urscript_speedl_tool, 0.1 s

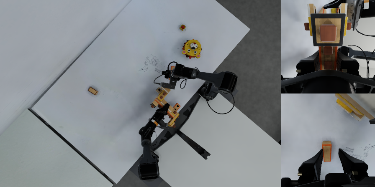R 195 1290 167, -6 100 3, -98 -6 19, 47. L 157 1238 -28, 60 35 72, 31 -93 19, 31. Camera 1340, 0 100 4, 100 0 0

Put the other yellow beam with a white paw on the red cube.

speedl(in_tool([0.001, -0.003, 0.023, -0.02, -0.01, -0.04]), a=5) # right
rq_move(131) # right
speedl(in_tool([0.002, -0.003, -0.002, 0.00, 0.00, 0.00]), a=5) # left
rq_move(255) # left
